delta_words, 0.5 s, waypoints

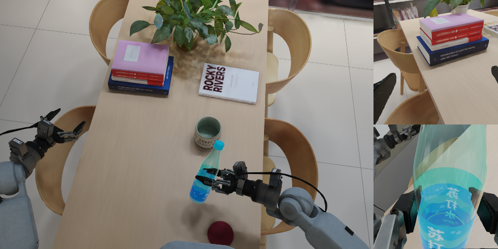R 73 1008 344, -88 28 38, 47 60 65, 58. L -372 1005 554, 45 27 85, 88 -1 -47, 100. Camera 1166, 2 89 46, 100 -2 0

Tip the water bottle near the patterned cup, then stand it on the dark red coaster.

R right 21 down 2 near 60 tipaway 19 ccw 7 tipright 8 close 40
